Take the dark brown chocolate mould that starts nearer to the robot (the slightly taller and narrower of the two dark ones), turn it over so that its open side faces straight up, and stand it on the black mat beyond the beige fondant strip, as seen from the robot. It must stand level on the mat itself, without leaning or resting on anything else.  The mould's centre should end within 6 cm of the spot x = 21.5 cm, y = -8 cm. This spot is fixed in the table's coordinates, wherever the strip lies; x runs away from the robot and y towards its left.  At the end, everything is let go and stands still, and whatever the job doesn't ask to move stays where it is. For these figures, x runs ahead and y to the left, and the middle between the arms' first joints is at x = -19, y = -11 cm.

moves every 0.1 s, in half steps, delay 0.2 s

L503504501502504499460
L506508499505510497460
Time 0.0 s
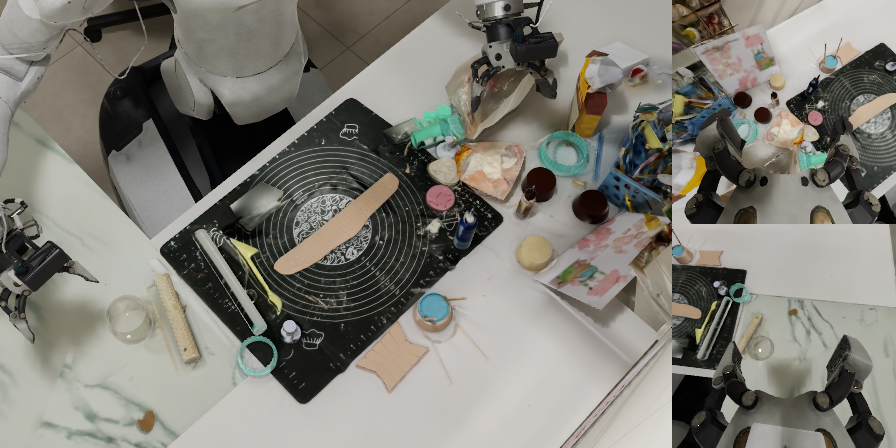C563 R398809362562559448436500423121e360792470 L572800452517557420402501480121e512791557

L516514501510520493469
L521520500512528489488
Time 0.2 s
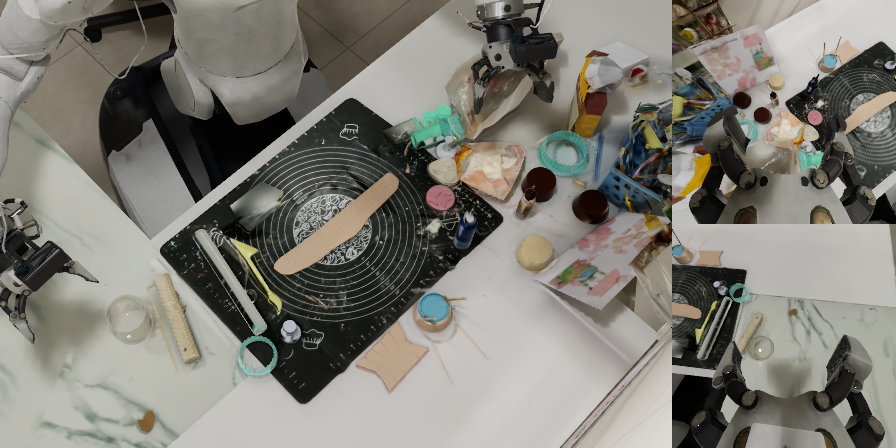C563 R398809362562559448436500423121e360792470 L572801451515558420402501482099e513791557

L527524504516530487500
L529526503518532486500
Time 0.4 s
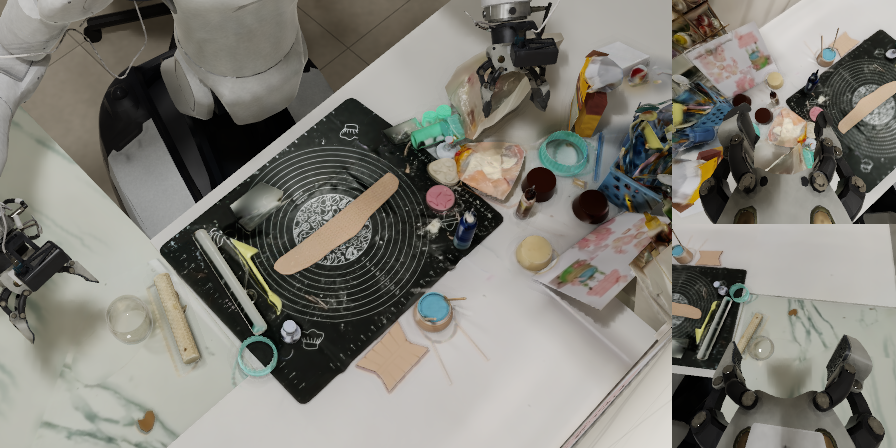C563 R398809362562559448436500423121e360792470 L573803451510560421400504491080e518790558

L528526501518532486500
L525526500516532487500e589452514
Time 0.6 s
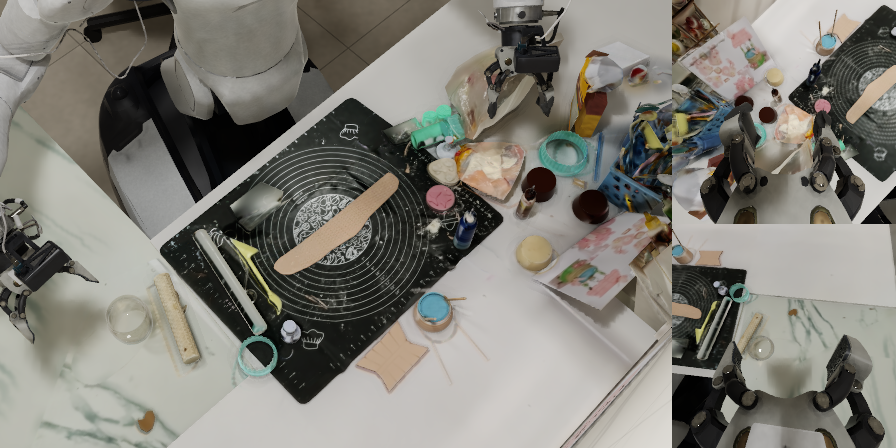C563 R398809362562559448436500423121e360792470 L576805452504564423400509503078e525788558

L525526500516534487500e593440517
L523532506518534488500
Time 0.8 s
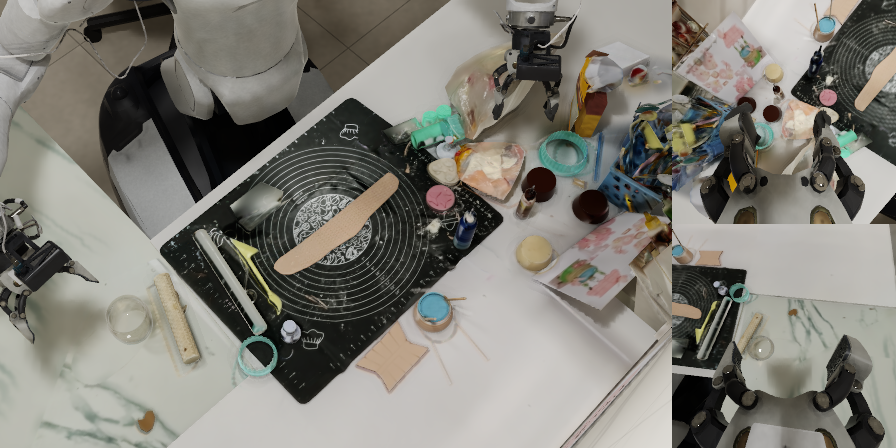C563 R398809362562559448436500423121e360792470 L578807451498568427402514515078e534785559

L524530503518534488500
L525526500516534487500e575446487
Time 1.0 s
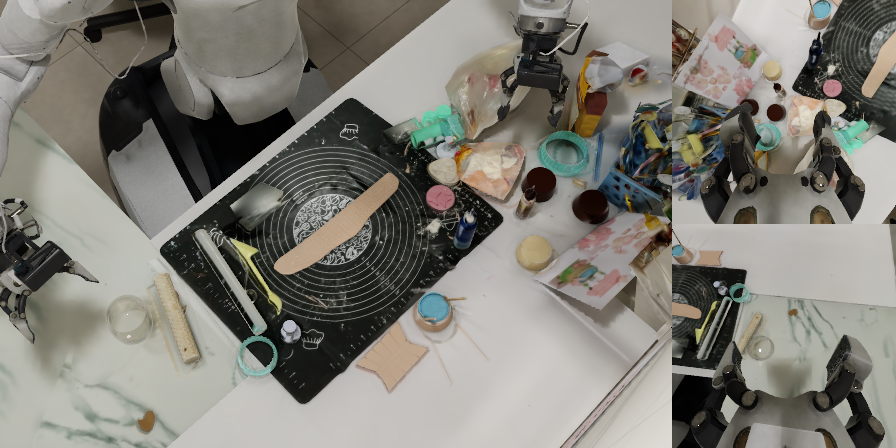C563 R398809362562559448436500423121e360792470 L580810452492572431406517528078e542780560

L527524499516532487500e588414496
L525530505518532486500
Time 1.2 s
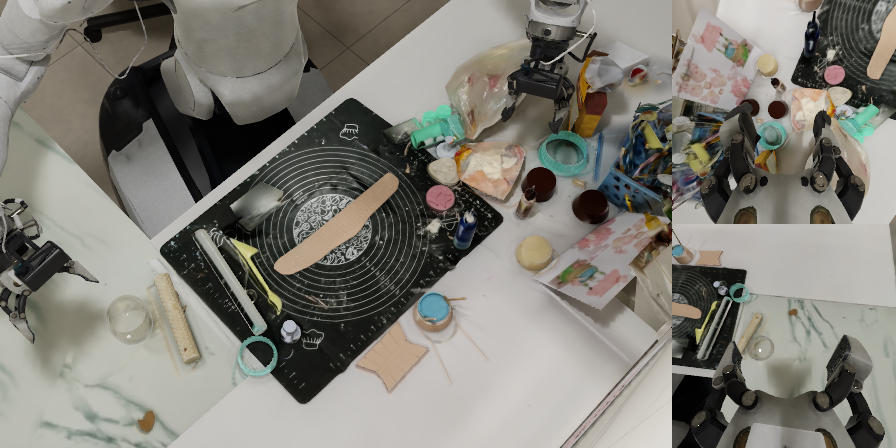C563 R398809362562559448436500423121e360792470 L582813452487576437411519541078e550775559

L526532507519534485500
L523530506518534488500e581386461
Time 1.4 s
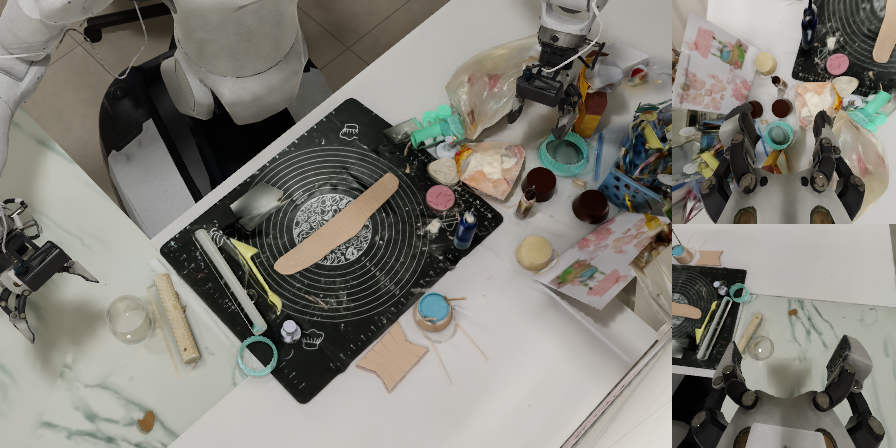C563 R398809362562559448436500423121e360792470 L585815452484580442417521551078e558767558

L526528507520534487500e569394450
L529530507519534485500
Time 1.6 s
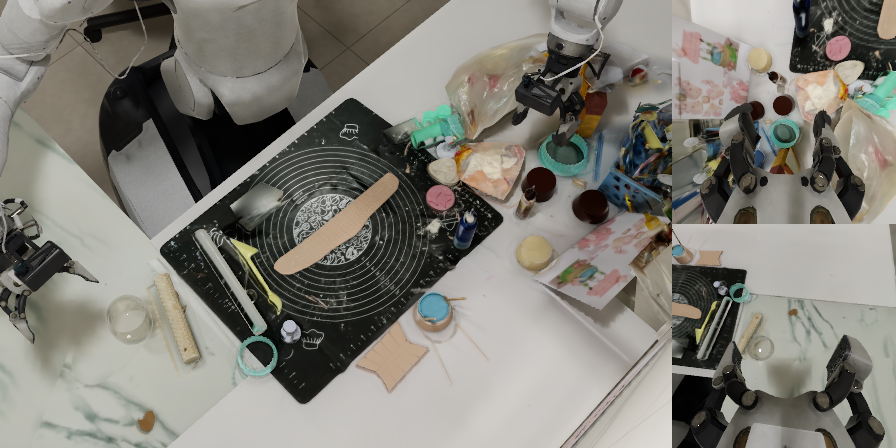C563 R398809362562559448436500423121e360792470 L586818451481584449425521563078e566757555

L529526503517534484500
L530524500517534484500
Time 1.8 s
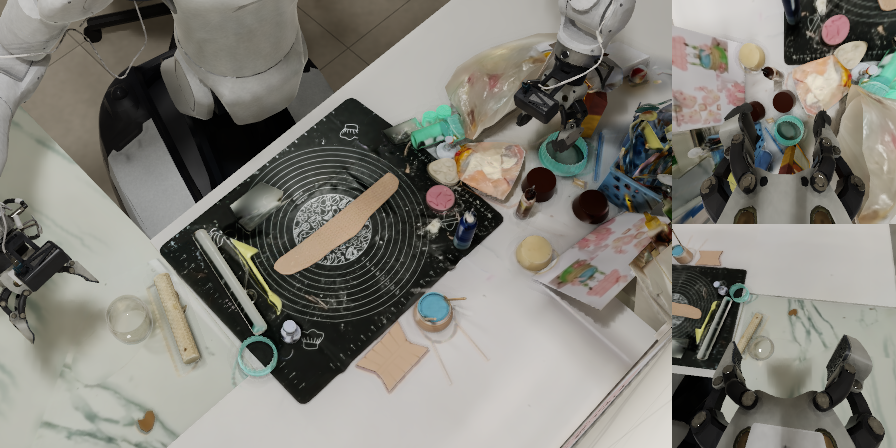C563 R398809362562559448436500423121e360792470 L588821452479588457434520573078e572747550

L531526499518536483500e530448425
L534528500520540483500e527452415
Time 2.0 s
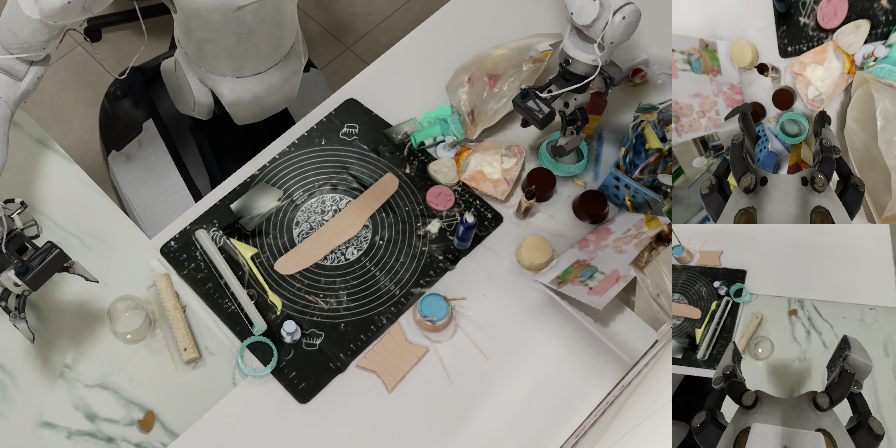C563 R398809362562559448436500423121e360792470 L589824452478590463442518580078e576743545

L536532499522544482500e524458408
L538532498523548479500e518468407
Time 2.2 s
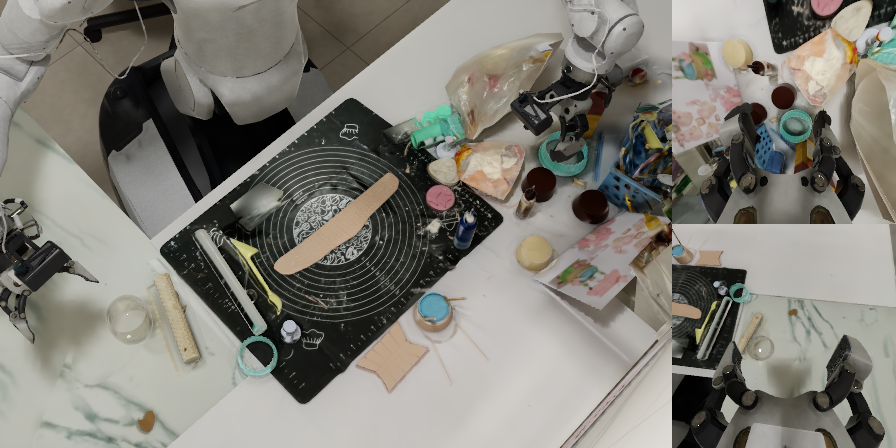C563 R398809362562559448436500423121e360792470 L591827452478592469450517585078e578740540

L537528496521542480500e511478417
L525518491513526486500
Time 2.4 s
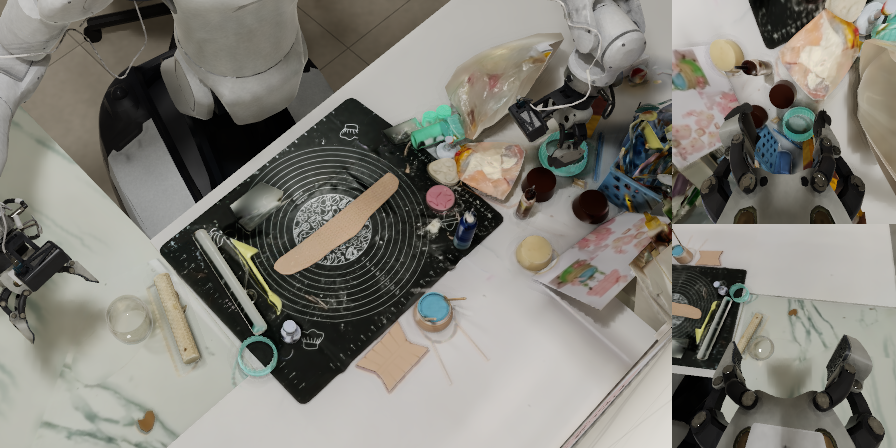C563 R398809362562559448436500423121e360792470 L593831452479595478464513592078e580737532

L513518495508516494500
L507516496505508497500
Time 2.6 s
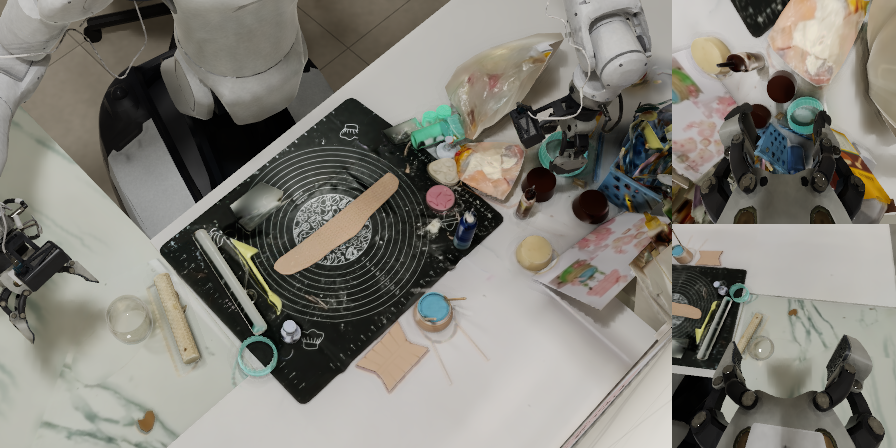C563 R398809362562559448436500423121e360792470 L596833452483598487478509597078e581735525

L504514495
L505514497
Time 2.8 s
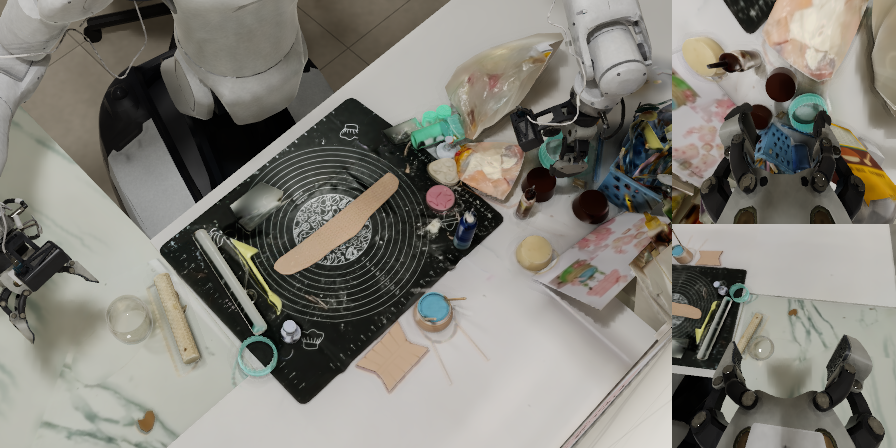C563 R398809362562559448436500423121e360792470 L597835452484598491483506598078e581736522

L504514500e500488482
L503514501e500484479
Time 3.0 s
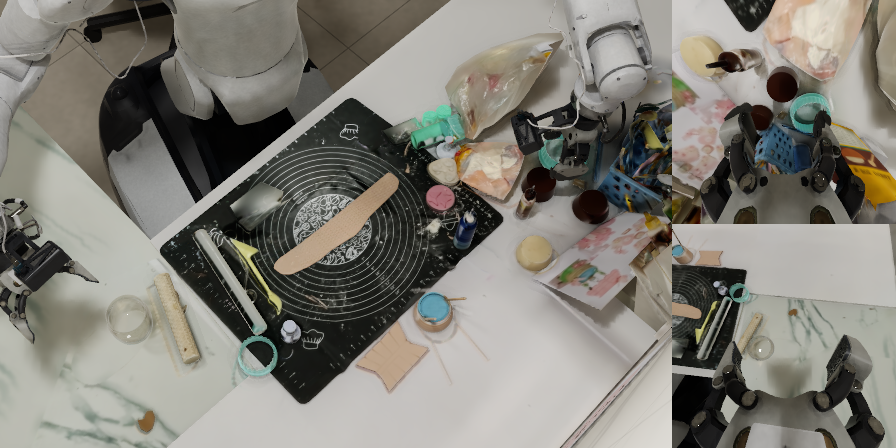C563 R398809362562559448436500423121e360792470 L597836451484598491483506598078e581736520

L508510498
L506506499
